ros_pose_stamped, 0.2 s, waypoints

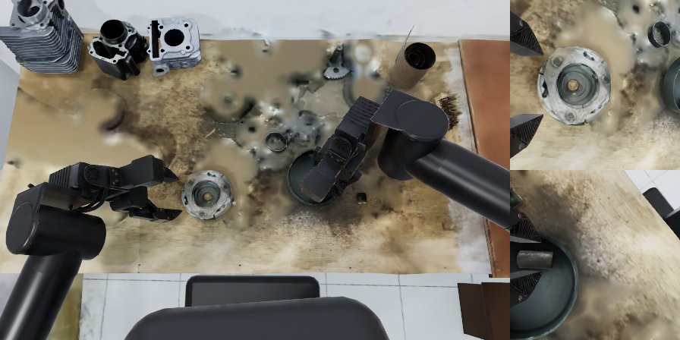R 349 -165 51, -19 3 -98, 58 81 -9, 34. L 316 182 56, 8 -49 -87, -99 -17 0, 70. Camera 159 -4 853, 27 1 -96, 2 -100 0
right_pose: {position: {x: 0.3492, y: -0.1646, z: 0.0510}, orientation: {x: -0.308, y: -0.947, z: 0.016, w: 0.094}}
right_gripper: {position: 0.0339}
left_pose: {position: {x: 0.3160, y: 0.1825, z: 0.0559}, orientation: {x: 0.739, y: -0.622, z: 0.197, w: 0.167}}
left_gripper: {position: 0.0701}

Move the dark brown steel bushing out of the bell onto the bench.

right_pose: {position: {x: 0.3493, y: -0.1648, z: 0.0323}, orientation: {x: -0.307, y: -0.947, z: 0.016, w: 0.096}}
right_gripper: {position: 0.0350}
left_pose: {position: {x: 0.3159, y: 0.1823, z: 0.0558}, orientation: {x: 0.739, y: -0.622, z: 0.197, w: 0.166}}
left_gripper: {position: 0.0698}
